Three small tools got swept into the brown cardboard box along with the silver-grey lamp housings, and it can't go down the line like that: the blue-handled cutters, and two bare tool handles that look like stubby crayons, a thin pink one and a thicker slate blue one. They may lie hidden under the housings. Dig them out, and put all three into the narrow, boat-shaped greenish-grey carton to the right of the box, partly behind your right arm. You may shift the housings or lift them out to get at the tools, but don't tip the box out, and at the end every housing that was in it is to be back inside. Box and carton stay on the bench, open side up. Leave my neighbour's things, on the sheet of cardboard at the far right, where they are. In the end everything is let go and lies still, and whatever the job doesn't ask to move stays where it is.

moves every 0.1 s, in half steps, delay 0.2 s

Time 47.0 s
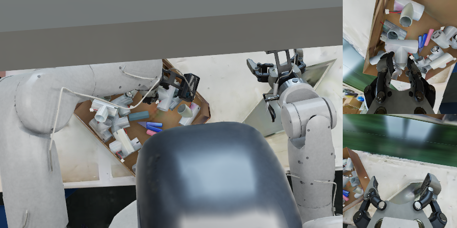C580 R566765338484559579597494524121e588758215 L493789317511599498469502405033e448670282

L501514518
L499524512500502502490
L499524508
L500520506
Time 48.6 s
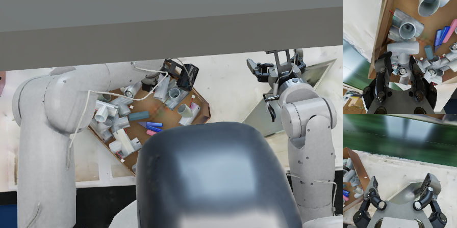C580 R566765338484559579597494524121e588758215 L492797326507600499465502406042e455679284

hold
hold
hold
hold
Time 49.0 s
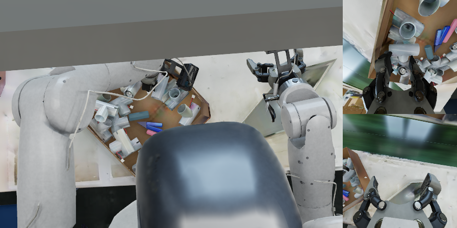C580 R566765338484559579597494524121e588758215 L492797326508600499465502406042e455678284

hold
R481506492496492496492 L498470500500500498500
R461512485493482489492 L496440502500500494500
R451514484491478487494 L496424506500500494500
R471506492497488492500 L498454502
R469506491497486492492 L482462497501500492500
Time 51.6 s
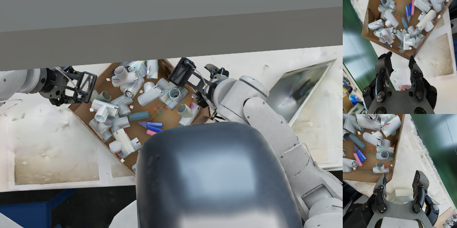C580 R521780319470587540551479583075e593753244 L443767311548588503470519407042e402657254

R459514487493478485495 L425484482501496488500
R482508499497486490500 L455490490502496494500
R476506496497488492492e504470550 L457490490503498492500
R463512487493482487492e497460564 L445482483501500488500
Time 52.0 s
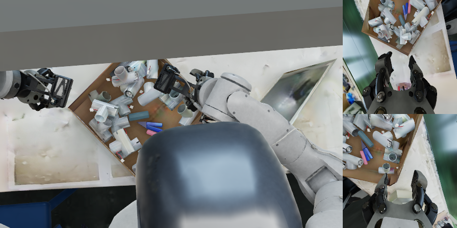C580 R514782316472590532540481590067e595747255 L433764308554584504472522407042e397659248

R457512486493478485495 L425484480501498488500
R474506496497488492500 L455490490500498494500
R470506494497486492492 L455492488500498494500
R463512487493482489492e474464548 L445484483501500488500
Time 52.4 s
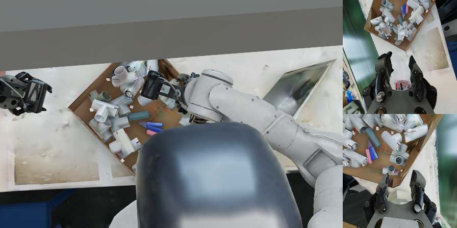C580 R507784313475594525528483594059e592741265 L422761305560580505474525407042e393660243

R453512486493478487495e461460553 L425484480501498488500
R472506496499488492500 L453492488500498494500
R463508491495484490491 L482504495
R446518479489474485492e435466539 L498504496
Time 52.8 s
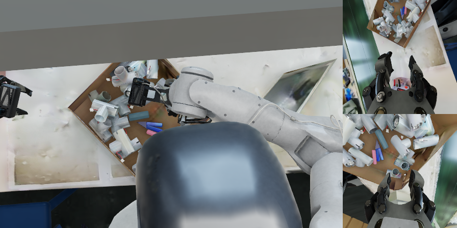C580 R500787310479596518516485598052e586735273 L412758302566575506476529407042e392662240

R453510486493480489495e451464536 L500502496
R460512493497482490491 L500502498
R461518491495480488492
R457518482491480489495e440468521
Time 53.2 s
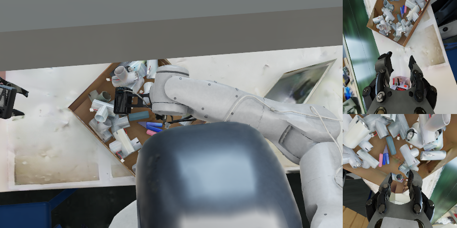C580 R493790306484598510502490600042e578731278 L412758302567574506476529407042e391662240

R475510490495490494500e468462523
R486508501500492494492
R484512499499490494492
R481514492497490494495
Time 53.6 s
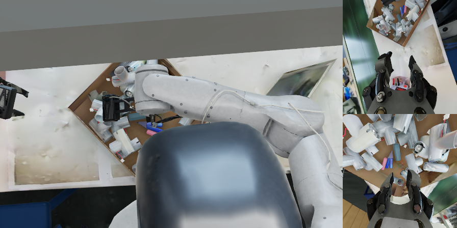C580 R487793304490599504490495599033e568725282 L412758302566574506476529407042e391662240

R482512495497492494500e471466516
R486510495496494496500e474458518
R492506505502494494500
R492506501500494496500
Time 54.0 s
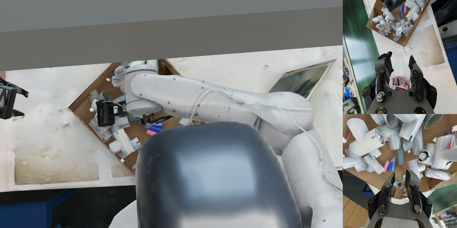C580 R483796301494600500484499599028e563722283 L412758302566575506476528407042e391662240

R488508495498492496500
R490506497e479470508
R494504498e487470511
R503498510
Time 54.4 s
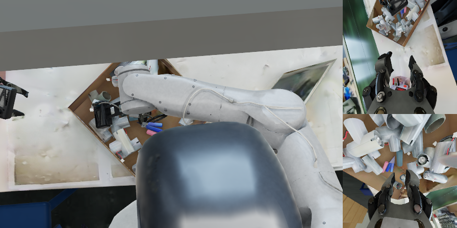C580 R482797301496600499480500598028e559719283 L412758302566575506476528407042e391662240

R502500504
hold
hold
R502518498502498498500
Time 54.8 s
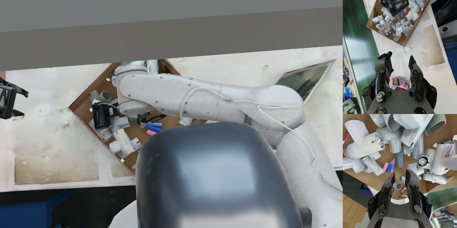C580 R481798301497600499479500598028e558716284 L412758302566575506476528407042e391662240

R504538496508496499500
R504548496506498499500
R502548494e487506493
R500538498e484502495
R502530502
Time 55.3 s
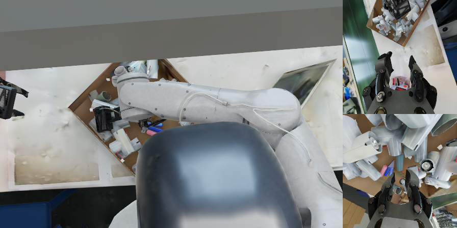C580 R482806301497600502478497598028e557718283 L412758302566575506476528407042e391662240

R500528502
R502528498
R500520498
R500512498
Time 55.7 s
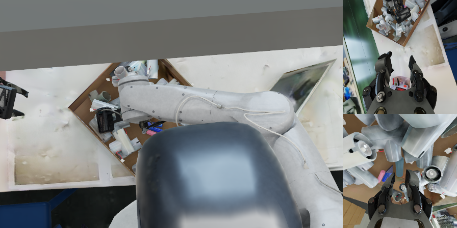C580 R482811301497600503478496598028e555719282 L412758302566575506476528407042e391662240

R500506498500498500480
R500502498500498500480
R500502500500500500489
R500502500500500500490
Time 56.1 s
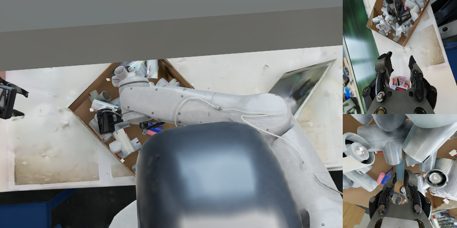C580 R482813301497600503478496597019e554720281 L412758302566575506476528407042e391662240

R500500500500500500490
R500500498500500500490
R500490498
R500480498
R500442500
R500410500
R496396504
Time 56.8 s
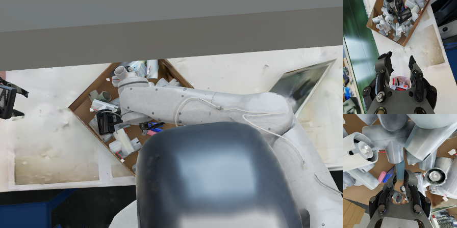C580 R482809300498600502478497598020e556718283 L412758302566575506476528407042e391662240

R498396504
R500436504e508454519
R498478504e501470510
R506498504
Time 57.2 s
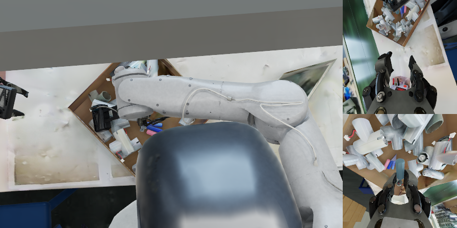C580 R481790300496600502478497598020e559711287 L412758302566575506476528407042e391662240

hold
hold
hold
hold
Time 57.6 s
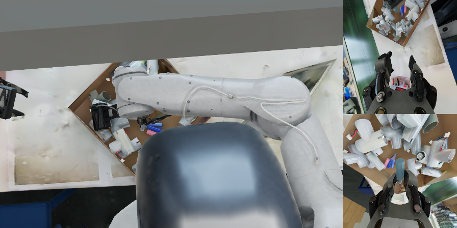C580 R482790300497600503478496597020e560708288 L412758302566575506476528407042e391662240

hold
R508500505e504500500
R526502520500502498490e520498506
R557504541500504498490e543496510
R588506557500508498490e569494512
R617506568500510496490e590492509
R639502572500512496490e606490505
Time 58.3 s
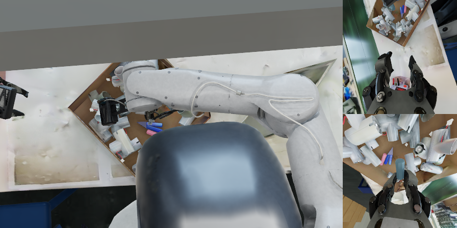C580 R492791307498600503480497598020e568707289 L412758302566575506476528407042e391662240

R657498569500514498490e621486496
R673494565500516498490e632480485
R684488553500518498490e637478471
R687482540500518500490e636476457
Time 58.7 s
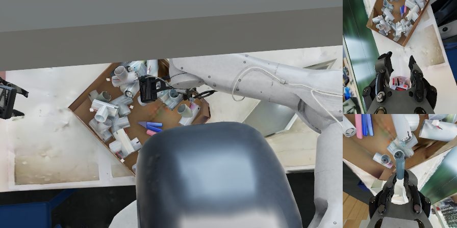C580 R521791320500600502488498599020e590705288 L412758302566575506476528407042e391662240

R685478523500518500490e631474443
R678474509502518500490e622472432
R665472494502516502490e611474423
R650472482502516502490e597476418
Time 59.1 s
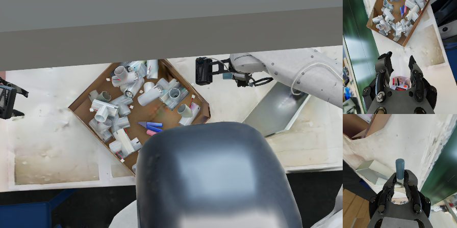C580 R557787325500600502499498600020e615700278 L412758302566575506476528407042e391662240

R632476477502516502490e581480420
R609476473502514502490e564482425
R587480473500510502490e547486436
R562484479500506502490e534490451
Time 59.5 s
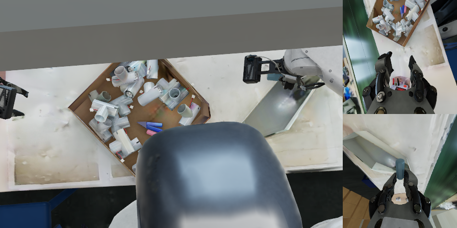C580 R581783321499600503508497600020e631696265 L412758302566575506476528407042e391662240

R537490487e519494469
R514494495e509498487
hold
hold
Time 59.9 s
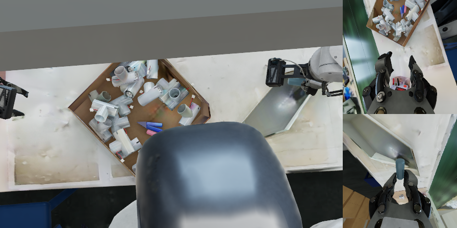C580 R592780317498600503512498599020e637694256 L412758302566575506476528407042e391662240

hold
hold
R502530500
R502560498
R503548492
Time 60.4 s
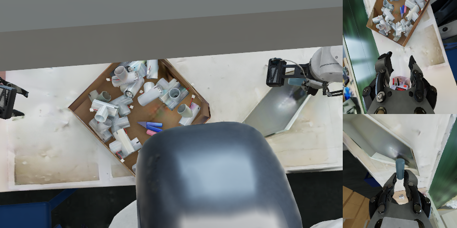C580 R592782318498600504511496599020e637695256 L412758302566575506476528407042e391662240

R500550494
R500562504
R502548496
R502548496
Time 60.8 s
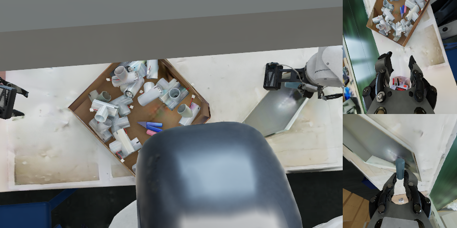C580 R592793318498600504512496599020e636698258 L412758302566575506476528407042e391662240

R500562504
R500548496
R500548496
R500562504
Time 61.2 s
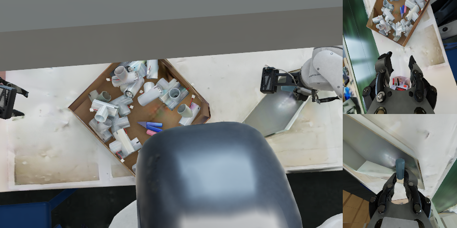C580 R592803317498600503512498599020e633702261 L412758302566575506476528407042e391662240

R502548498
R500528494
R500522502
R500516500500502500514
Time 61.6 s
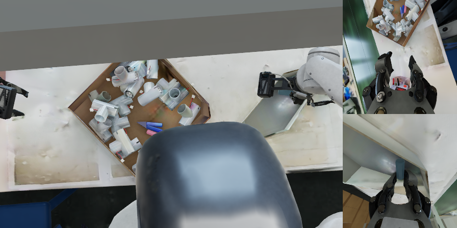C580 R592811318498600503512497599020e631705263 L412758302566575506476528407042e391662240

R500508498500502498511
R500502500500500500508
hold
hold
